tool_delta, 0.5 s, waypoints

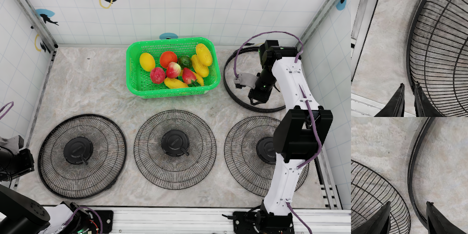R 307 769 433, 0 100 -1, 42 1 91, 36. L -488 775 165, -2 100 6, 90 -1 44, 11. Camera 857, 0 91 42, 100 0 0

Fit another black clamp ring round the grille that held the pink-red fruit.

R498504558499500500502 L500500500500500500501
